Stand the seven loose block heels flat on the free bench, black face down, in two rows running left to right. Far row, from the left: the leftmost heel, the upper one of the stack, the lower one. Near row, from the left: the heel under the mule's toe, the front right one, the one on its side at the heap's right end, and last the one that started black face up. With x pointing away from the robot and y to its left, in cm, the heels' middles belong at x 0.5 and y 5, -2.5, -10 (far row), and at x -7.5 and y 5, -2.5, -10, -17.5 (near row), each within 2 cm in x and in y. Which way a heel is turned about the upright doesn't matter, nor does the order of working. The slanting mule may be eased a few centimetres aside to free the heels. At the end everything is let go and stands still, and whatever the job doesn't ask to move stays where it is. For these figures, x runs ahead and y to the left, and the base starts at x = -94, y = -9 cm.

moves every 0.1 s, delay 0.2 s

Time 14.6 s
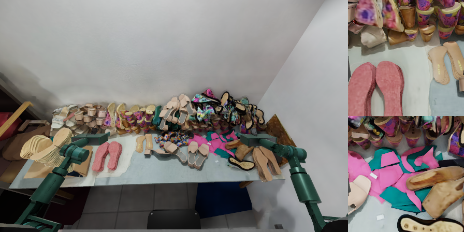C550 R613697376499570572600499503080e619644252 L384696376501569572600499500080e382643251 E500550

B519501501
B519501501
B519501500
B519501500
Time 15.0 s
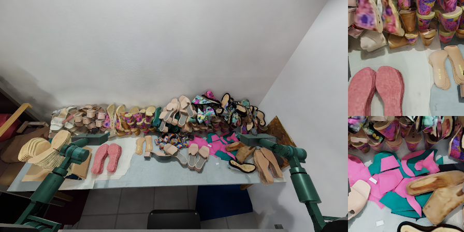C551 R615697373500570572600499501080e618644248 L386696377502569572600499498080e382643252 E500550

B519502500
B519502501
B519502501
B519501500
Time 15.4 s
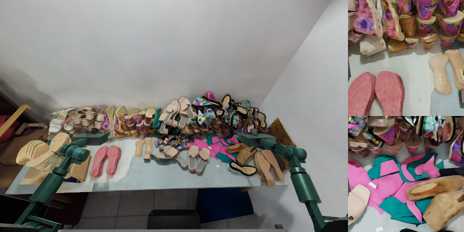C550 R615696374499570572600499502080e619643250 L385695376501569572600499499080e382643250 E500550

B519501500
B519501501
B519501501
B519501500
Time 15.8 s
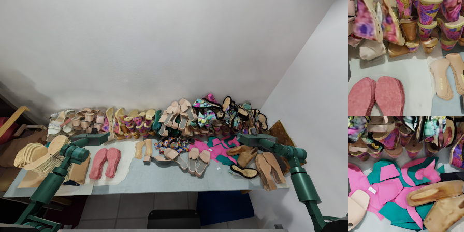C551 R615696372499570572600499502080e620643248 L386695373501569572600499499080e383642248 E500550

B519501500
B519501501
B519501500
B519501500
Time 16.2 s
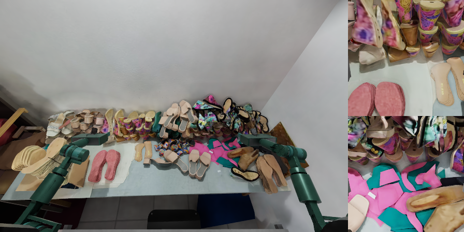C550 R616696375499570572600499502080e620643251 L386695377501569572600499499080e383642252 E500550

B519501501
B519502501
B519502500
B519502500
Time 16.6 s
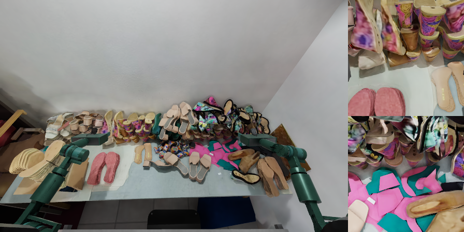C550 R615696375499570572600499502080e619643251 L385695377501569572600499499080e382643251 E500550

B519501501
B519501500
B519501500
B519501501
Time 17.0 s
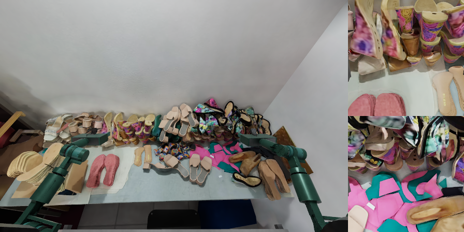C550 R617697374500570572600499501080e620644250 L388697377502569572600499498080e383644252 E500550

B519501501
B519501501
B519501500
B519501500
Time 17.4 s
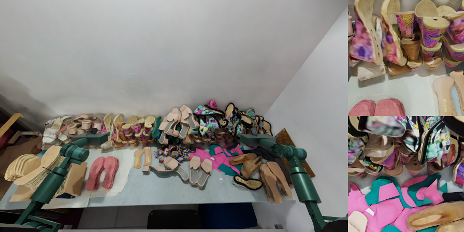C550 R615692378500570572600499502080e619639253 L386691380502569572600499499080e382639255 E500550

B519501500
B519501500
B519501501
B519502501
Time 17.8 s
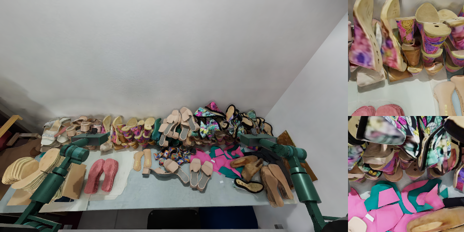C550 R613695375498570572600499503080e619642250 L383694373500569572600499501080e382642248 E500550

B519502501
B519502500
B519501500
B519501500
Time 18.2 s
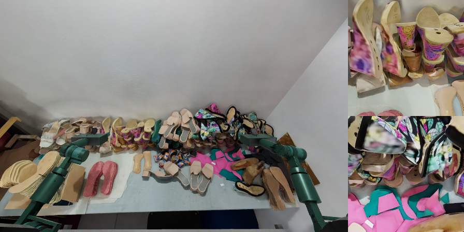C551 R614699375499570572600499502080e618646251 L384698376501569572600499499080e381646251 E500550

B519501500
B519501501
B519501501
B514501500
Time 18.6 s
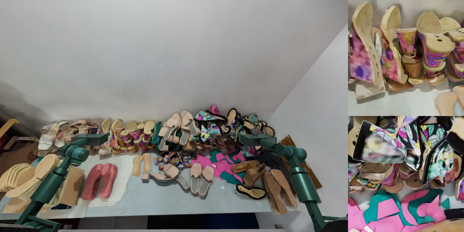C550 R612695373499570572600499503080e617642248 L383694373501569572600499500080e380641248 E500550

B509501500
hold
hold
hold
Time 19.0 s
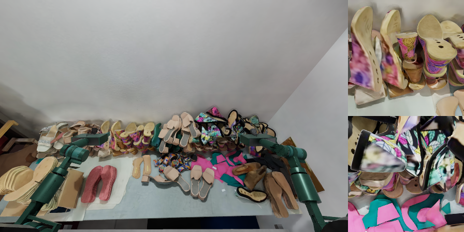C550 R613695375500570572600499502080e617642251 L384694378502569572600499499080e380641253 E500550

hold
R495503498499499500500 L503502499500502500500
R490505495498498499500 L507505498500503500500
R488506493498498499500 L508506497500504500500
R488506493498498499500 L509507497500504500500
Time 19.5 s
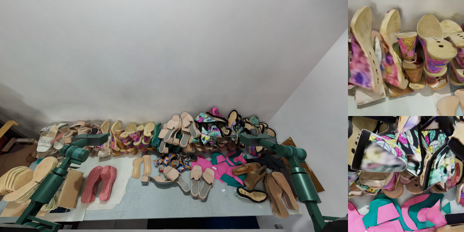C550 R613695375500570571600498502080e617642251 L384695378502569572600499497080e380641252 E500550

R489506494497497499500 L508507497500504500500
R489506494497497499500 L508506497500504500500
R489505494498498500500 L508506497500503500500
R489505494498498500500 L508506497500503500500
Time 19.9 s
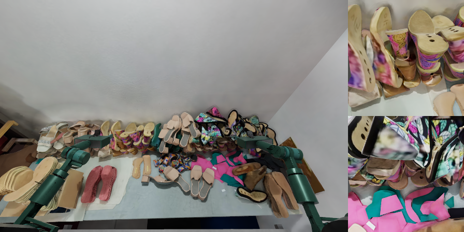C550 R608698372498573568600497506080e615642250 L388697376507569572600499491080e378641252 E500550

R489506494498498499500 L507506497500504500500
R489506494498498499500 L508507497500504500500
R489506494498497499500 L508507497500504500500
R489506494497497499500 L508506497500504500500
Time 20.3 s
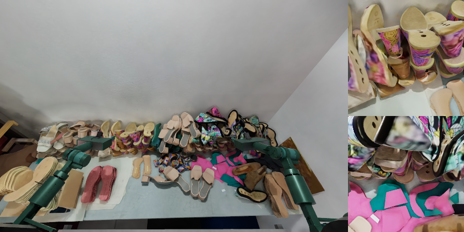C550 R603701369497575566600496509080e613642250 L392700375511569572599500486080e377641251 E500550

R488505494497498499500 L508506497500503500500
R488505495498498499500 L508507497500503500500
R489506494498497499500 L508507497500504500500
R490505495498498500500 L507505498500503500500
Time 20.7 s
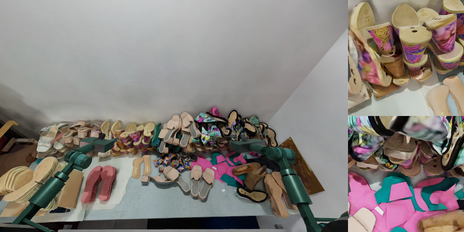C550 R598703367496578563599495513080e611642250 L395703374514569571598500480080e376641251 E500550

R490505495498498500500 L507505498500503500500
R489505495498498499500 L508506497500504500500
R489506495498498499500 L507507497500504500500
R488506494497497499500 L507507497500504500500
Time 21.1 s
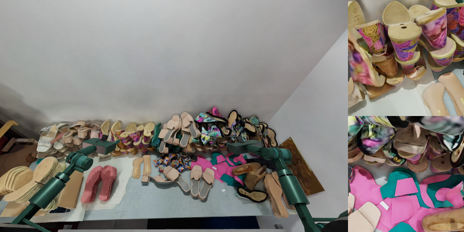C550 R594705365494580560599495516080e609642250 L399705373518569570597500475080e375640251 E500550

R488506494497497499500 L508506498501503500500
R488506495498498499500 L508507497501503500500
R489506495498498499500 L508507497500504500500
R491504496498498500500 L506505498500503500500
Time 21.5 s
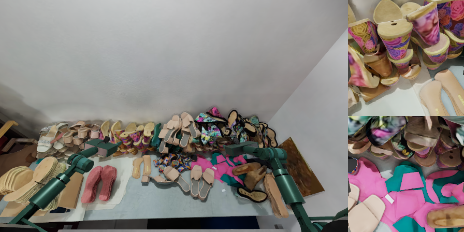C550 R589708362493582557598494520080e607642250 L402708372522568570595500470080e373640251 E500550

R491504496498498500500 L506505498500503500500
R489505496498497499500 L508506498500504500500
R488506495498497499500 L507506498500503500500
R488506495497498499500 L507507497500503500500
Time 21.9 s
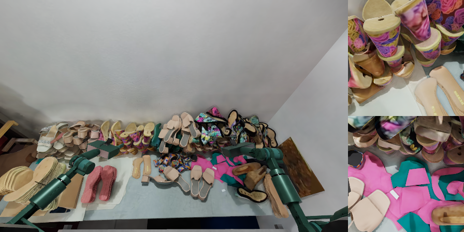C550 R585710360492584554597494524080e605642251 L405712370525569568594500465080e372640252 E500550

R488506495497497499500 L508507497500504500500
R487506496498497499500 L508507498500504500500
R488506496498498499500 L508506498500504500500
R492503497 L505504499
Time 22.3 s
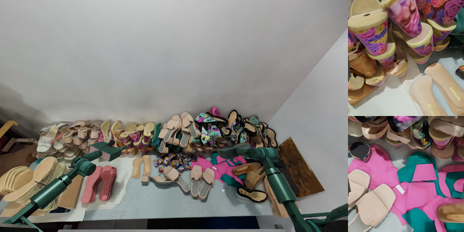C550 R580713358491586550596494528080e603642252 L408715368529569566592500460080e371639253 E500550

R492503497498498500500 L505505499500502500500
R489506496497497499500 L507506498500503500500
R488506497497497499500 L507506498500504500500
R488506497498497499500 L507507498500504500500
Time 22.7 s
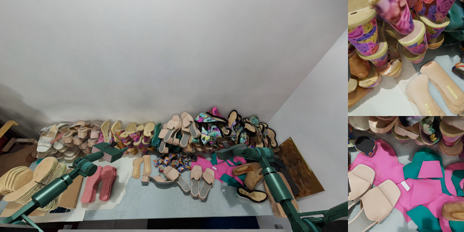C550 R576715357491588547595494531080e600642253 L411717368532569565590500456080e370639255 E500550

R488506496498498499500 L507507498500503500500
R487506496497498499500 L508506498500503500500
R488505497497497499500 L508506498500504500500
R488505497498497499500 L508507498501504500500
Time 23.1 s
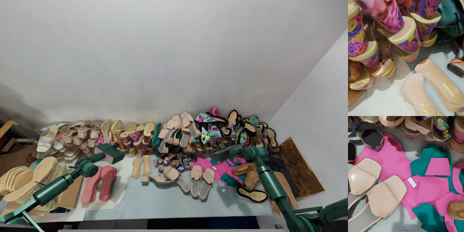C550 R570718355490590543594493535080e597642255 L415720367536569563587500451080e369638257 E500550

R488506497498497499500 L507507499501503500500
R487506497497497499500 L507507498500503500500
R488506498497498499500 L508506499500503500500
R487506498498497500500 L508507498500504500500
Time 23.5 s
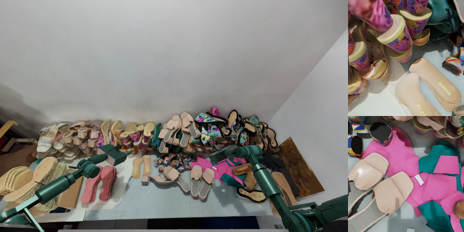C550 R565721353490591539592493539080e595641258 L418724365539569562584500446080e368638260 E500550

R487506498498497500500 L508507498500504500500
R489505498498498499500 L505506499500503500500
R489504498497498499500 L506506499500503500500
R488505499497497499500 L507507499500503500500
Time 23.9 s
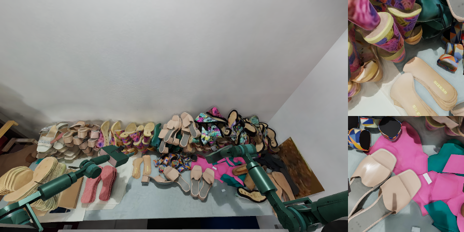C550 R560724352489593535590494543080e592640261 L422727364542569559581500442080e367637265 E500550

R487506499498497499500 L508507500500503500500
R487506499498497499500 L507507499500504500500
R487506499497497499500 L507507499501504500500
R487506499497497499500 L506507500501503500500
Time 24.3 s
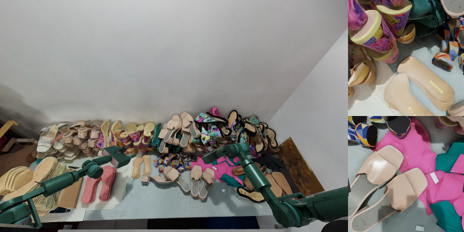C550 R555726351490594531588495546080e588639264 L425730364545569557578500438080e367635269 E500550

R490505499498498499500 L505505500
R490504500498498500500 L506505500500503500500
R488505500497497500500 L507507499500504500500e501493519
R487505500497497499500 L507506500500503500500
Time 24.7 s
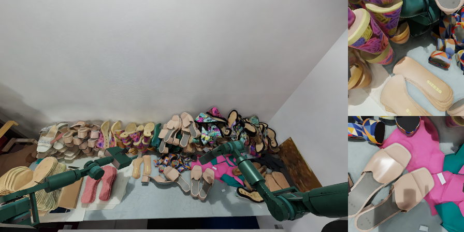C550 R550729351490596527586495550080e585637269 L428733363548568555575501434080e367634275 E500550

R488505501498497499500 L507507499500503500500
R487506501498497499500e497494516 L507508499500504500500
R487506500497497499500e496492519 L507507500501504500500
R492504501498498499500 L506505500501503501500
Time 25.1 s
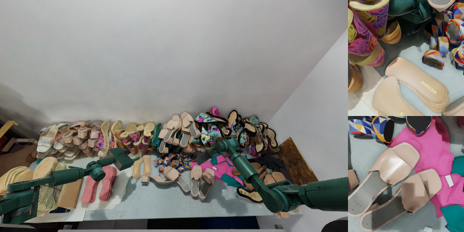C550 R545732351490597522584497554080e582635274 L431737362551569552572500430080e369632282 E500550

R491504501498498499500 L505505500500502500500
R488505501497497499500 L507507499500503500500
R487506501497497499500 L508507500500504500500
R487505502498497499500 L509507500500504500500
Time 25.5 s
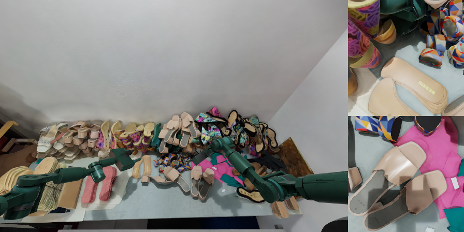C550 R541734351491598518582497558080e579632281 L433740362553569550569500428080e374631286 E500550

R487505502498497499500 L508507500501504500500
R487505503497497499500 L509507498501504500500
R490505502e494490520 L505507500
R491504501 L505505501500502500500e508508499
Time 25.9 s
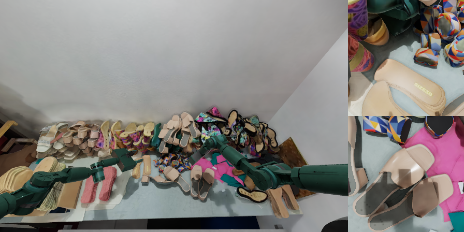C550 R535736351492599513579498561080e575627289 L436742361555569548565500424080e382632287 E500550

R489506503499499500500 L507508499500503500500
R488506503 L507509500501503500500
R488507503499499500500 L507509500500503500500
R487507503499498500500e486489524 L507509500500503500500
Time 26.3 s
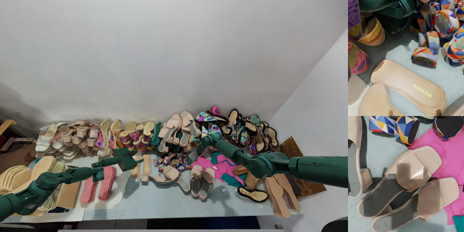C550 R533734352492599511577499563080e574619298 L440741362556568546563500423080e388631287 E500550

R487506503 L506509500500503500500
R491505503 L504507500e479506510
R491506502 L502506503500501500500e480509508
R489506502 L504507501500502500500e478513506
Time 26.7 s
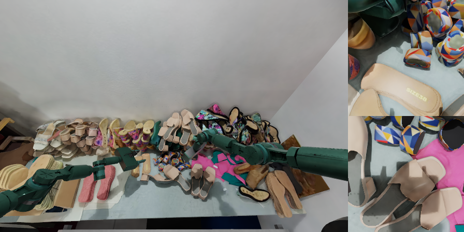C551 R528735353491599511576500565080e569616303 L444744358558568544560500420080e385635286 E500550

R487508503 L504510501500503500500
R488507504e489512503 L504511500500503500500
R488507504e488512502 L505510501501503500500
R487507503 L506509501500503500500e485516505
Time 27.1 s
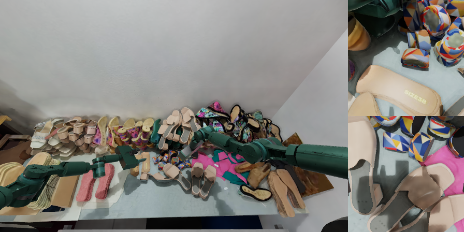C550 R525725356491599510576500565080e569608306 L448734362560568541557500418080e380626293 E500550

R492506502 L503507501
R493505503 L502507502501501501500
R489506503 L505508501501502500500
R487508503 L504511500500502500500e486516508
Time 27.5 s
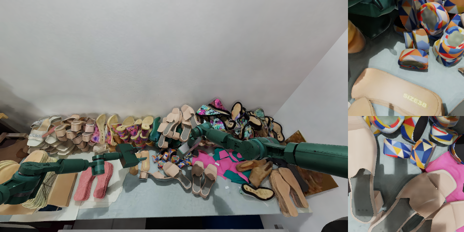C550 R520724354492599510576500565080e565608304 L448733360562568540554501416080e375628293 E500550

R487508504 L504511501500502500500
R488507504 L505509502499502500500
R488507504 L504510501500503500500
R488508504 L504510502e488520504
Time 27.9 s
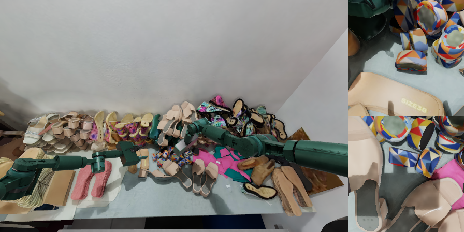C550 R510716358491599510576500564080e557602307 L446726362563568538551501414080e366622298 E500550

R488508504 L504511502500502500500
R488508505 L504511502
R488508505 L503510503500502501500
R487508504 L504511501500503500500
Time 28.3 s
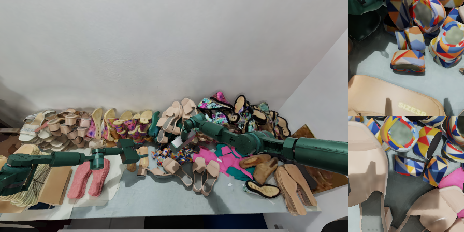C550 R514712354492599510577500564080e563602302 L457723357565568535547500412080e371622296 E500550

R489507504 L503509503
R489507504 L503509502501501500500e490520504
R489507505 L504510501500502500500
R490507504 L503510502
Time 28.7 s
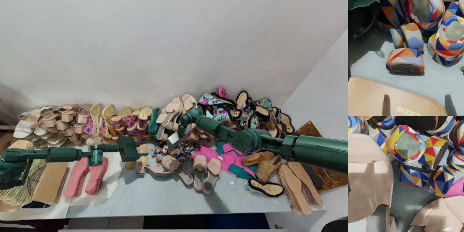C551 R500707357491599510577500564080e550600304 L449719359566568532544501410080e358621301 E500550

R490507503 L502509503500501500500e491519505
R491506503 L502509502
R492506504 L502508502501502501500
R493505503 L501508501
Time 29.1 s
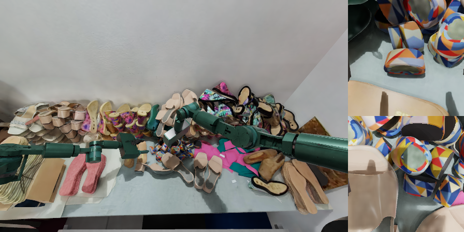C550 R502694361491599510576500565080e554590308 L457707361566568532544500410080e363612303 E500550

R495504502e493505502 L501506502
R496503502 L501505501
R495503502 L501505500
R495504503 L501507501
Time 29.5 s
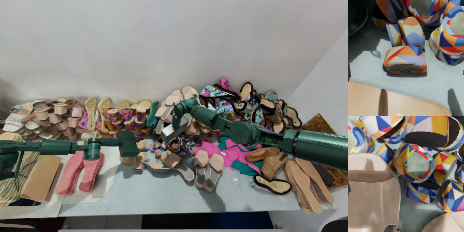C550 R499688360491599510577500564080e551587306 L457703360566568530541501409080e359609305 E500550

R496503502 L500506502
R496502501 L501503501500501500500
R496504502 L501505501
R496502501 L500503502
